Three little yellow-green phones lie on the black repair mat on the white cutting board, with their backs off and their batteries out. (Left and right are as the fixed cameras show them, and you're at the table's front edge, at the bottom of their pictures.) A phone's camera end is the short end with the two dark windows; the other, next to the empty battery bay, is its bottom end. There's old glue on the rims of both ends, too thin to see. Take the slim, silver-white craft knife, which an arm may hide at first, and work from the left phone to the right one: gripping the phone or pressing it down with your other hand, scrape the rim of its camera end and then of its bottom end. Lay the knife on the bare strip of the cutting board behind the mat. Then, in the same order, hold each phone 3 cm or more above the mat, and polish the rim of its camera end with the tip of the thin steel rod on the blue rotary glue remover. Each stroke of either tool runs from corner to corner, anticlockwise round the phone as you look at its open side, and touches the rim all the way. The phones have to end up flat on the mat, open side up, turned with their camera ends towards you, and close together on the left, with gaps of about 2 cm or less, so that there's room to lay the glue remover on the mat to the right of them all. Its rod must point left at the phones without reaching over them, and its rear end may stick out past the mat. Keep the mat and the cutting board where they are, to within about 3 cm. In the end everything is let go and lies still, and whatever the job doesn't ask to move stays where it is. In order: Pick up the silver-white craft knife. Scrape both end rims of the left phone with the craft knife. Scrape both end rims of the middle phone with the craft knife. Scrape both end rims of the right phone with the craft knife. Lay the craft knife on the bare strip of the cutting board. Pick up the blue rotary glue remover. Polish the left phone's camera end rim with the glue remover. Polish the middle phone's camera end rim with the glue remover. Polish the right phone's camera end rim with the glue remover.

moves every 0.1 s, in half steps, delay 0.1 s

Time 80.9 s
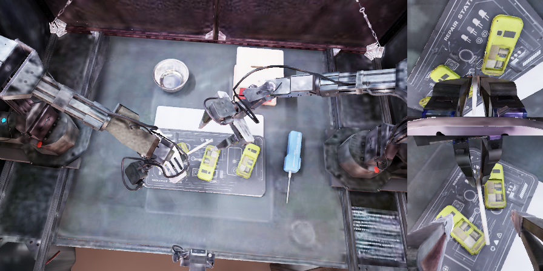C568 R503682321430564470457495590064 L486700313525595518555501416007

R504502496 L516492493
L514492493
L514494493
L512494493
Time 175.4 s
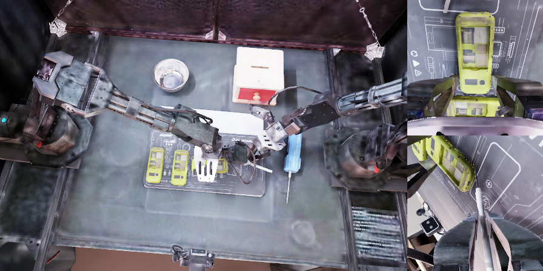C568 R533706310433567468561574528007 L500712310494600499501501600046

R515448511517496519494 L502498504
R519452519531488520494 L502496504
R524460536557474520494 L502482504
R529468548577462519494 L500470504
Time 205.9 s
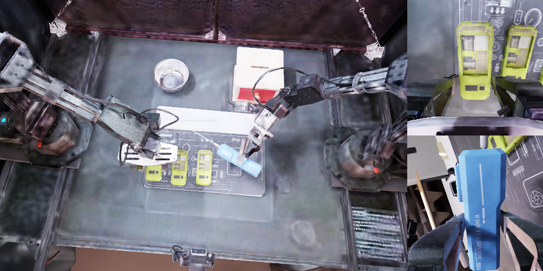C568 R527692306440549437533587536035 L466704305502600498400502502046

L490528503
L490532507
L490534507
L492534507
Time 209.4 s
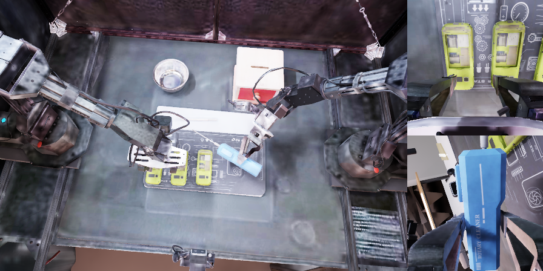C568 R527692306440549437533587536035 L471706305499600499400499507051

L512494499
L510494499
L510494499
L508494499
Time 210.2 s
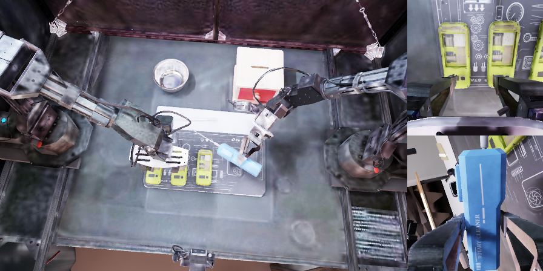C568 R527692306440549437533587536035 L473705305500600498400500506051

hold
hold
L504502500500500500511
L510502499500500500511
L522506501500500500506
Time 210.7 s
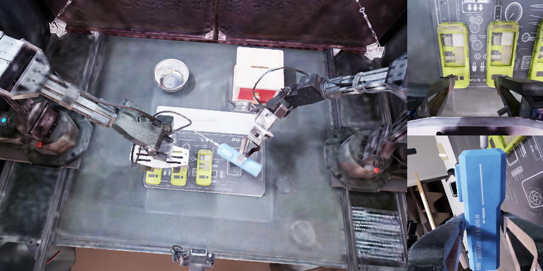C568 R527692306440549437533587536035 L473705305500600498400501506058

L532510498
L542512497
L544512495
L536510498
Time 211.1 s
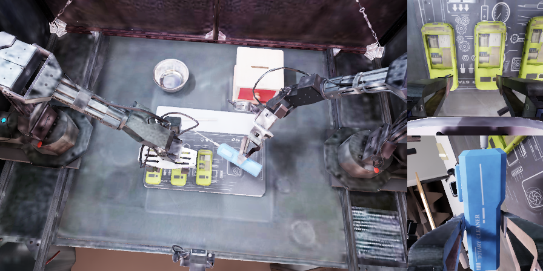C568 R527692306440549437533587536035 L479707305500600498400500506061

L530506498
L516506499
L508506497
L504508498
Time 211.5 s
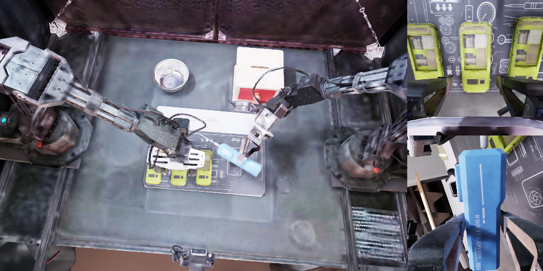C568 R527692306440549437533587536035 L484708304500600498400500506061

L502508498
L502510498
L500514498
L498514500
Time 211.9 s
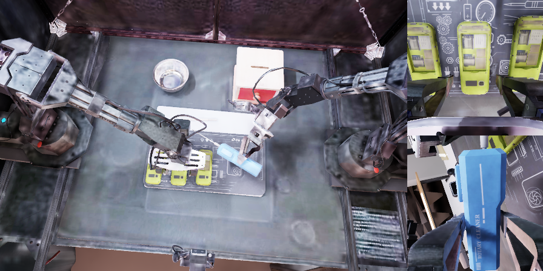C568 R527692306440549437533587536035 L484710304500600498400500506061

L496518500
L496514502
L492512503
L490510503
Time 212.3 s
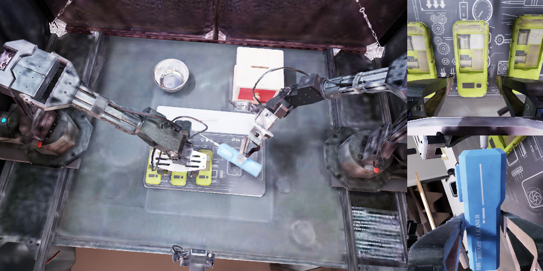C568 R527692306440549437533587536035 L485712304501600498400501506061

L492506501
L490508503
L490504503
L490506503
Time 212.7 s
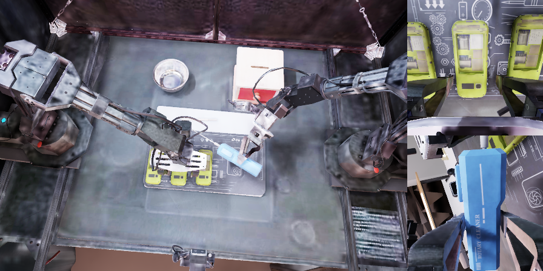C568 R527692306440549437533587536035 L485712304501600498400501506061

L494502500
L496502500
hold
hold
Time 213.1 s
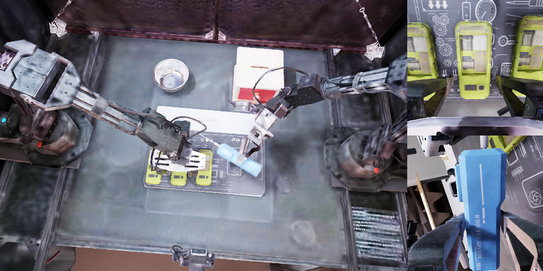C568 R527692306440549437533587536035 L484713304500600498400500506061

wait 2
L500498500500500500460
L500500500500500500460
L500498500500500500460
L500498498500500500460
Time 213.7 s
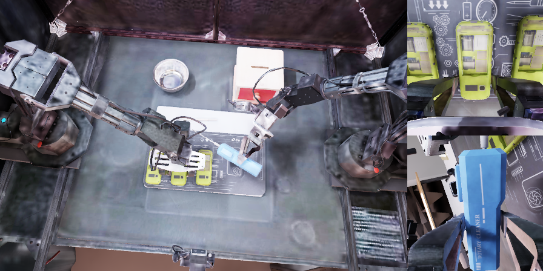C568 R527692306440549437533587536035 L484713304500600498400500506046

L500500500500500500460
L502500500500500500460
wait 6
L500500500
hold
L500492500
L500484500
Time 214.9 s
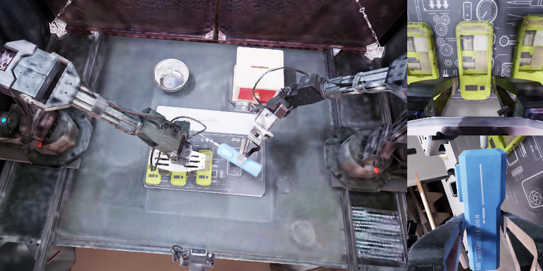C568 R527692306440549437533587536035 L484713304500600498400500506046

L502466500
L508448499
L506438502500492494490
L505436508500484494490
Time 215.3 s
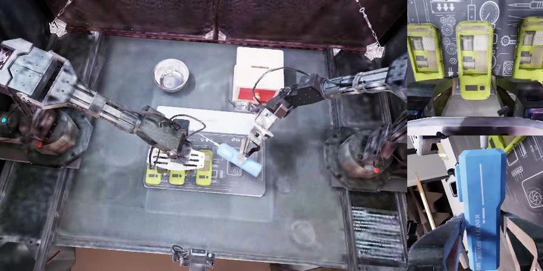C568 R527692306440549437533587536035 L483709305498600499400498506046

L498446526500456494490
L491458543500434496490
R498500500 L480474565500406498490
R498500500 L469486580500386500490
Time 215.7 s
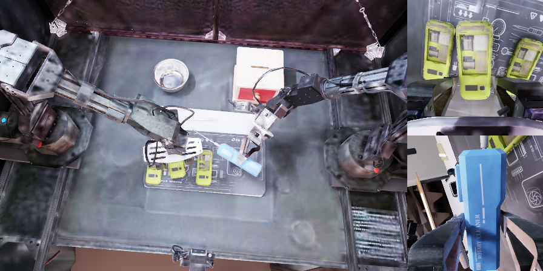C568 R527692306440549437533587536035 L482701309500600498403500475046

R485504493500494500490 L464494587500376500490
R475506488500492500490 L462498585500374498490
R465506480500488502490 L465500577502388498490
R460506473500486502490 L468502566500402500490
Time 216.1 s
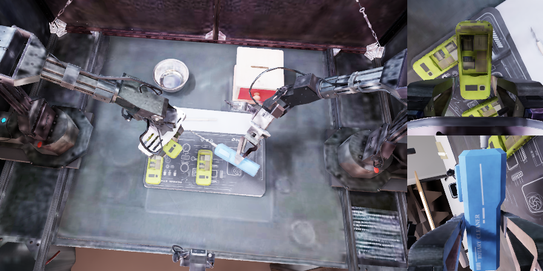C568 R525693306441549436533587537035 L476700323501600499449500414046

R468504476500490502490 L477504546500432500490
R479500483500494502490 L482506531500454502490
R487498491 L489504515500478500490
R492498495 L492504507500492500490
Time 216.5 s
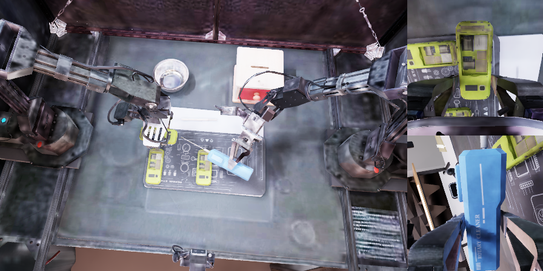C568 R520694303444549433530587538035 L473701331501600500488500401046

R494498494 L494502502
R496498494 L494502500
R496498494 L494502502
R496498496 L494502502
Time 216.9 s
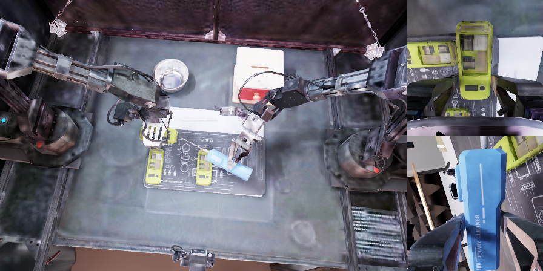C568 R520694303444549433530587538035 L473701331501600500489500401046

R496498496 L496500502
hold
hold
hold
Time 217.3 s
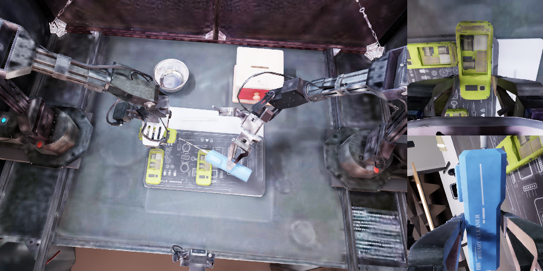C568 R519694303444548433529587539035 L472701332501600500490500401046

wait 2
R498500500
R496504500
R488506499500498500490
R482508499500496500490
R480506499
R484506497
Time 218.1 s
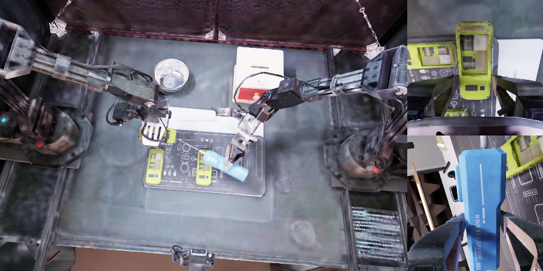C568 R517695303444548433529587539035 L472701332501600500490500401046

R492504497
R494504498
R498504500
R498506502500498500490
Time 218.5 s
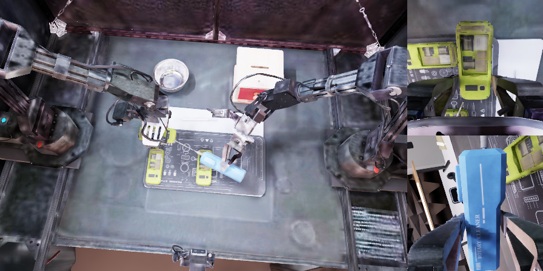C568 R515696302445548432529587539035 L472701332501600500490500401046

R498506502
R500506500
R500504500500498500490
R502504500
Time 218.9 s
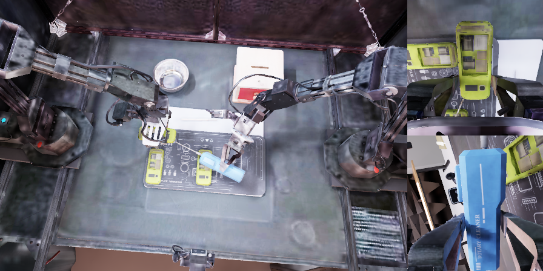C568 R515697302445549432529587539035 L472701332501600500490500401046

R502504498
R502504500
R502504500
R502504500
R504502500
hold
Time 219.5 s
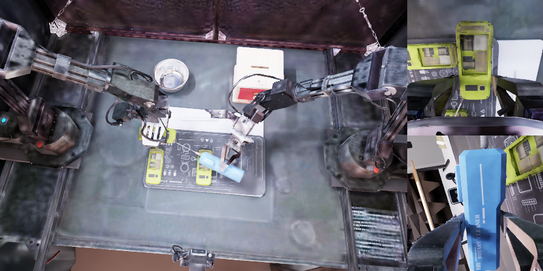C568 R515697302446548431529588539035 L472701332501600500490500401046

hold
R502502502
R502502506
R501500508500502498490
R501500510
R499502512500504498490
R499500514498506498490
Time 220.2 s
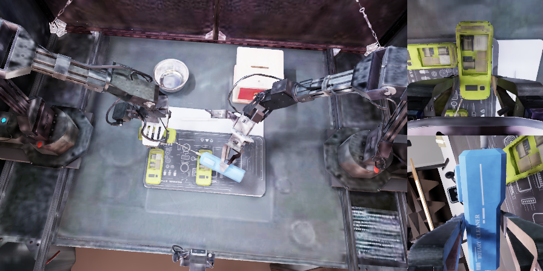C568 R515697302446549431528587539035 L472701332501600500490500401046

R499500516498506498490
R499502516498506498490
R499500520500508498490
R499500522500508500490 L500500496
R498502524500508498490
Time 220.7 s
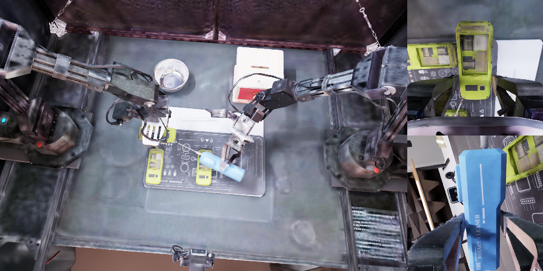C568 R515697303446548431529587539035 L472701332501600501490501401046

R498500524500508498490
R499502522500508498490
R499500522500508500490
R498502526500510498490
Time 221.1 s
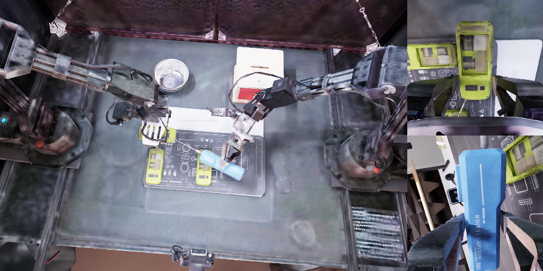C568 R515697304445549432529587539035 L472701332501600500490501401046

R498502526500510498490
R499500522500508498490
R500500524498508498490
R500500526498510498490
R500502528500510498490
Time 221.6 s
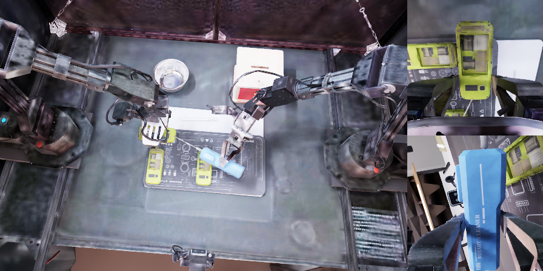C568 R515697306444548433530588538035 L472701332501600500490500400046

R500502524500508498490
R499502522500508498490
R500502524500508500490
R498502526500510500490
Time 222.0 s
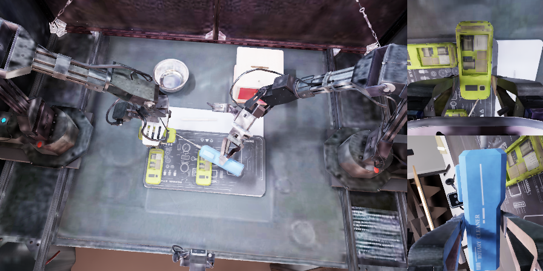C568 R515697307443548434530587538035 L472701332501600500490500400046

R500502524500508498490
R499502520500508498490
R501500518500506498490
R501500518500506498490
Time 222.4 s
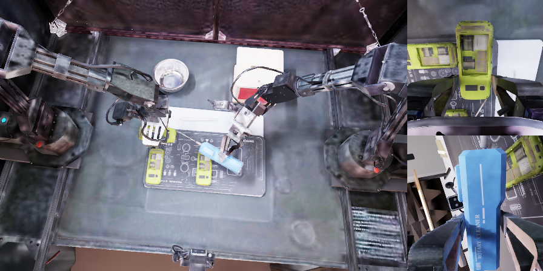C568 R515697310442549435531587537035 L472701332501600500490500400046

R501502520500506498490
R507498518500508498490
R513494517500508498490
R535480510500510500490
R554472502500510500490
R571466489500510500490
R583468478500510500490 L500500500500502500490
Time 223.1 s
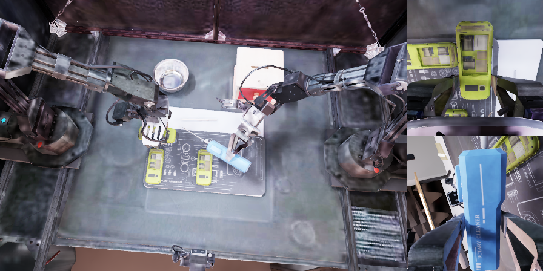C568 R521695309440549437534587536035 L472701332501600500490500401046

R592474470498510500490 L503504486500524502490
R598482467498510500490 L506506474500544502490
R584492474500508498490 L515510449500580502490
R569500479500508498490 L522514434500606502490
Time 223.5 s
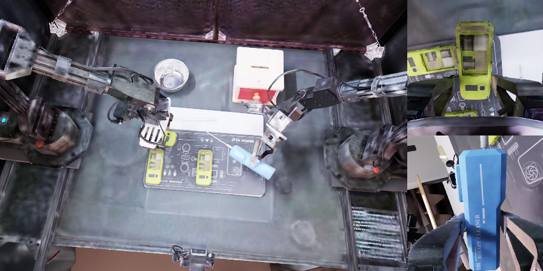C568 R537690303438549438536587534035 L473701329501600500471500404046

R541504489498506498490 L527516420500622502490
R522508497498504496490 L527518418500628502490
R508504503 L527516420500622500490
R504504504 L527516424500616500490
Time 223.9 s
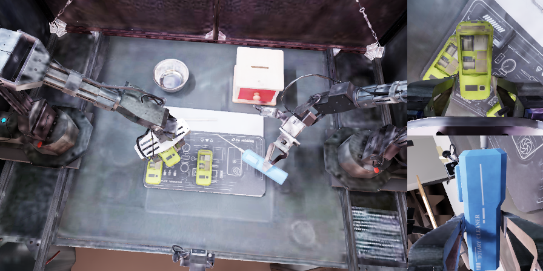C568 R544691301438550439537587533035 L477704313500600499408500460046

R504504504 L520514443500588500490
R502502504 L517510459500562500490
R502502504 L511510481500530500490
R502502504 L510510493500512498490
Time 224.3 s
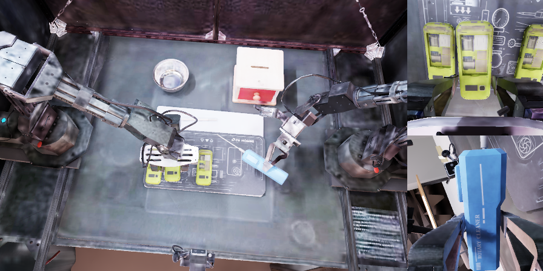C568 R544691301438550439538587533035 L480705305500600498400500501046

R500502506 L506516502
R500500502 L506522502
L502526502
L500528504
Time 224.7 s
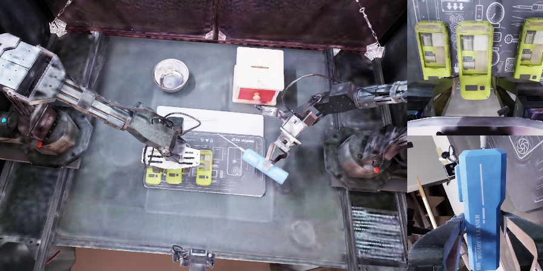C568 R544691301438550440538587532035 L481707304501600498400501503046

L496530504
L494528504
L494524506
L494518506
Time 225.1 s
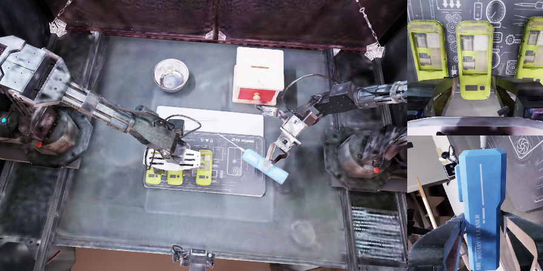C568 R544691301438550440538587532035 L481710304501600498400501503046

L494514506
L496512506
L494510506
L496510506
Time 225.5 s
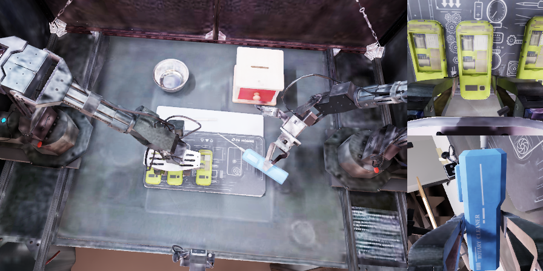C568 R544691301438550440538587532035 L481711304501600498400501504046

L496508506
L498504502
hold
hold
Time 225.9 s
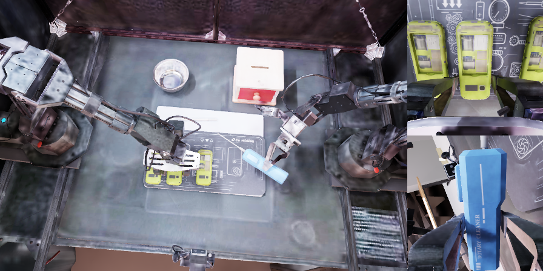C568 R544691301438550440538587532035 L481712304500600498400500504046

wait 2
L504500500500500500514
L508500501500502500505
L506490500
L508480499
